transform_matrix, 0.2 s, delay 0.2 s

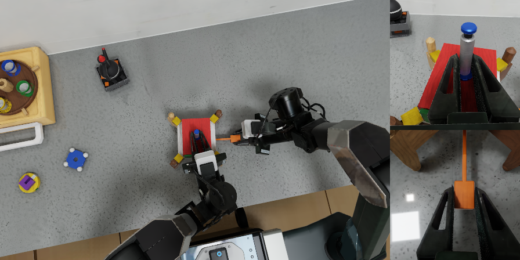R 329 -120 46, 12 76 -64, 99 -15 1, 19. L 339 -7 133, 99 5 -16, 5 -100 1, 12. Camera 199 27 902, 20 -4 -98, -20 -98 0
right matrix: 0.094 0.988 0.120 0.329 0.632 -0.152 0.759 -0.120 0.769 0.005 -0.639 0.046; gripper: 0.019
left matrix: 0.159 0.051 0.986 0.339 0.021 -0.999 0.048 -0.007 0.987 0.013 -0.160 0.133; gripper: 0.012

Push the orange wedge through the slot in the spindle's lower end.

right matrix: 0.096 0.989 0.114 0.330 0.633 -0.149 0.760 -0.108 0.768 -0.001 -0.640 0.048; gripper: 0.000
left matrix: 0.159 0.050 0.986 0.339 0.021 -0.999 0.048 -0.007 0.987 0.013 -0.160 0.133; gripper: 0.000
